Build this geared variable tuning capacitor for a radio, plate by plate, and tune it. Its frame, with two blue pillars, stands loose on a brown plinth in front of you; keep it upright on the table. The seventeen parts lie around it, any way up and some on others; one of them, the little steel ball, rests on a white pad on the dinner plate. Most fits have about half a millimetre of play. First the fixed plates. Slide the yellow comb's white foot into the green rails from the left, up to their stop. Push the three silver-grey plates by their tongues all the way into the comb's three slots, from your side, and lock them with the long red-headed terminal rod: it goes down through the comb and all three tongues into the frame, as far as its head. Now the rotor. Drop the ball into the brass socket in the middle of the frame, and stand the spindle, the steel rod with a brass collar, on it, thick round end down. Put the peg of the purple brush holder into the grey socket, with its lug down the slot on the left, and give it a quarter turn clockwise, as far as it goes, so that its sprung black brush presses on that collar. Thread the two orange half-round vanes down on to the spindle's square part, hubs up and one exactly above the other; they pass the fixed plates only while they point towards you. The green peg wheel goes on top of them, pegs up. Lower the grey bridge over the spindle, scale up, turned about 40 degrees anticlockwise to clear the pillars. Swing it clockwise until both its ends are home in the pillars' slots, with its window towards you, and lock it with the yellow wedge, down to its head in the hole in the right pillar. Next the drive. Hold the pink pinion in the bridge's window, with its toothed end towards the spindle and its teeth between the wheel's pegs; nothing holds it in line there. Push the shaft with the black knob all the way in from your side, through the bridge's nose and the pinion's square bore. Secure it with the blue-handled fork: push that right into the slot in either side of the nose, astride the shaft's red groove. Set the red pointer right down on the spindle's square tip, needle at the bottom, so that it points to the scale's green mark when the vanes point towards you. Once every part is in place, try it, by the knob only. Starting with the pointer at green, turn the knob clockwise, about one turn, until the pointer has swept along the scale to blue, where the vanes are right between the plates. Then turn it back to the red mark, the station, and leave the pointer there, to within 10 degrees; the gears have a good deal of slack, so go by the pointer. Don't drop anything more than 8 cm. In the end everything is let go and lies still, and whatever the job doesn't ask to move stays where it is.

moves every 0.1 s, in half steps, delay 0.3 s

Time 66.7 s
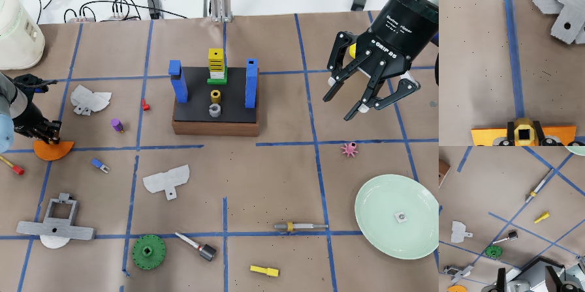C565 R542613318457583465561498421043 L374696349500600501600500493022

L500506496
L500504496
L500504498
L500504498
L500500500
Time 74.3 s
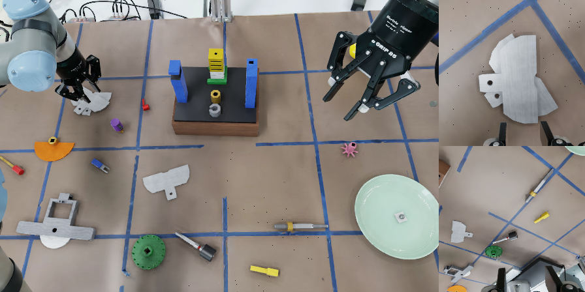C565 R542613318457583465561498421043 L402684378500600500556500583037

hold
hold
hold
hold
L500512498500500500520
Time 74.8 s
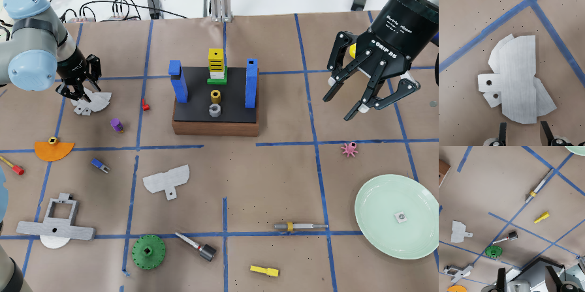C565 R542613318457583465561498421043 L402684378500600500556500583037

L498522498500500500520
L498528498500500500520
L498532498500500500520
L496532498500500500510
L496532498
L496530498
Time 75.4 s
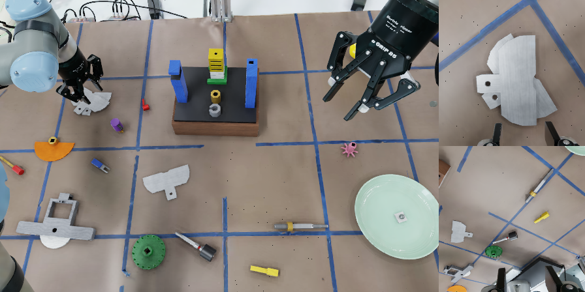C565 R542613318457583465561498421043 L402686378500600500556500583052

L496528498
L496526498
L496520498
L498518498
L498518498
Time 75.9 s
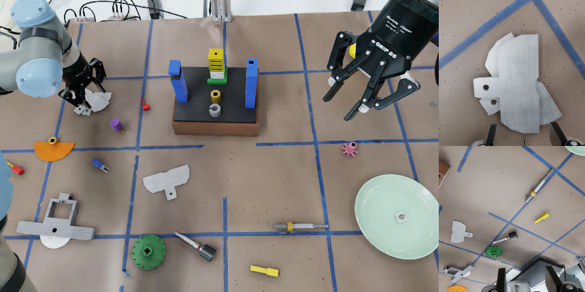C565 R542613318457583465561498421043 L402691378500600500555499583057

L498518498
L498516498
L498516498
L498514498
L498514498
